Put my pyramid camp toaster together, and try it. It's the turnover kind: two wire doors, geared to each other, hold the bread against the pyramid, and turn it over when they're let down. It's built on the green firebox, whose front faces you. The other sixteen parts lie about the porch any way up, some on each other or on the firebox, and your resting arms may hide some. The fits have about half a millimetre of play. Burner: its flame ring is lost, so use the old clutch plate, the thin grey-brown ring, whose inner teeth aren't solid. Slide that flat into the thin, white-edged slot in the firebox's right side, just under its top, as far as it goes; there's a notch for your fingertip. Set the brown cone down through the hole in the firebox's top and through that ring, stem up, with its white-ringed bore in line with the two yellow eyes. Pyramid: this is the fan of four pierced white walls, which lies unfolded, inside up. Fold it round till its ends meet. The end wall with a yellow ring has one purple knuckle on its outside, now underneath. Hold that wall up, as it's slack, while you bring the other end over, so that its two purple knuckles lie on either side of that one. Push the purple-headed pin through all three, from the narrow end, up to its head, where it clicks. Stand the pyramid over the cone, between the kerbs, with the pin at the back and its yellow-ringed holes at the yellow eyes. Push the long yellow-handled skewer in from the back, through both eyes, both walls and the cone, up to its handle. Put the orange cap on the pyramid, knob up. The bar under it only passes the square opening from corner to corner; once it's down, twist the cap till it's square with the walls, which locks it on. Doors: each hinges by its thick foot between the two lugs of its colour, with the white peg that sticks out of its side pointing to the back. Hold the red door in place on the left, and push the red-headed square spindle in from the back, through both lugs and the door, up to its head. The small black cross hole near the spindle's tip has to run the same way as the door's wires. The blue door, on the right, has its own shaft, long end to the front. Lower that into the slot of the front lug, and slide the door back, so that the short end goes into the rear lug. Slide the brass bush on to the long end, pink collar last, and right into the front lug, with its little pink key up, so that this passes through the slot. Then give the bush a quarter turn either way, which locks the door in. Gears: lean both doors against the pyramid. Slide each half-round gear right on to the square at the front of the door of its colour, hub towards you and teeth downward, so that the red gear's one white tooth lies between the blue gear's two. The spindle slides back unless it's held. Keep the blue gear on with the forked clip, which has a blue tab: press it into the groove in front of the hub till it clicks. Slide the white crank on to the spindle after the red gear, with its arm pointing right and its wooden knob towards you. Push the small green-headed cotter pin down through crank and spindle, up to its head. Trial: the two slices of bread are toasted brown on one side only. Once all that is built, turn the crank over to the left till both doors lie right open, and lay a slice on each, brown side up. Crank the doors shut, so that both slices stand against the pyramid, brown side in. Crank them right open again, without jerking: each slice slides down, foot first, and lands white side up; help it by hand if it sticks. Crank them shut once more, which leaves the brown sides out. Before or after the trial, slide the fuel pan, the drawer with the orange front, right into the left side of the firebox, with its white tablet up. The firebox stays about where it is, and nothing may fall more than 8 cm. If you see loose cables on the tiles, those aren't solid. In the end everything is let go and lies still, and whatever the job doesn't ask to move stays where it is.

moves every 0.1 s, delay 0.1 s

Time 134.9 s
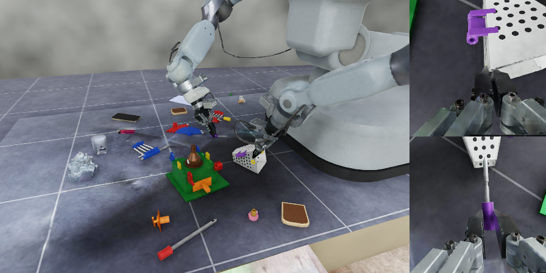C528 R514630483553578466443503418012e515514564 L544633453472590534570495571003e614519365

R517532475497513482490e515539457
R514540480497511484490e518540445
R509531488499508491490
R503521497502505497490
R499509498
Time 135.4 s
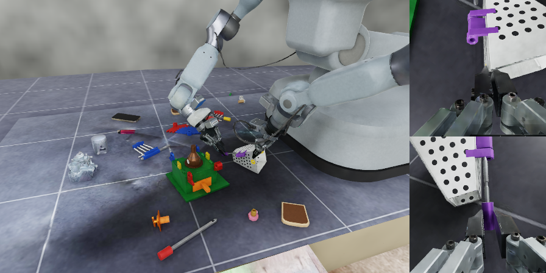C528 R522643473562564455433514427012e521528546 L544633453472590534570495571003e614519365

R502505495
R501502497
R500502499
hold
hold
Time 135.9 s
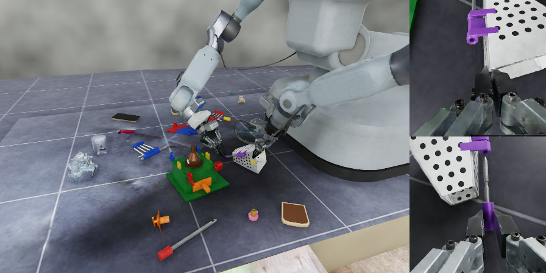C528 R523644472562564454432514428012e522529545 L544633453472590534570495571003e614519365

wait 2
R500499499
R501498498499500500490
R501498497
R501499498
R502498496 Le492496496
